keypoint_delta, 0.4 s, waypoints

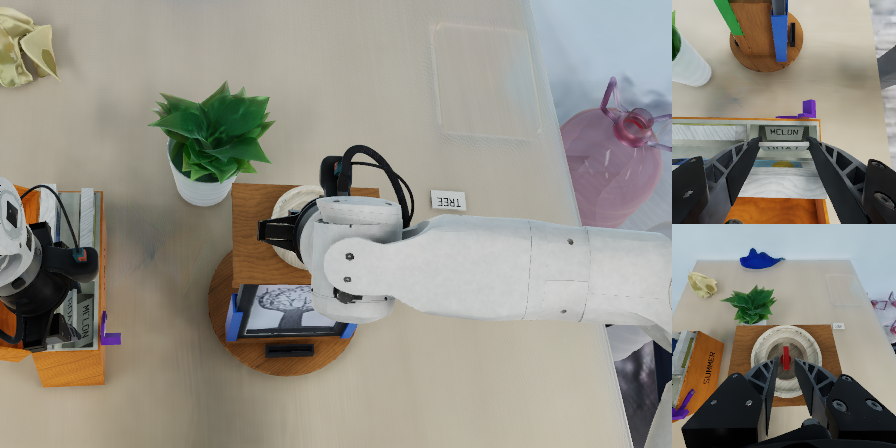R 145 888 466, -1 83 56, 100 -1 4, 19. L -127 1022 398, 34 94 4, 11 0 -99, 55. Camera 1170, 17 87 47, 98 -19 0

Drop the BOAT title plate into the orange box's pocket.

R500500500496500500505500500 L501499500500500490498500511
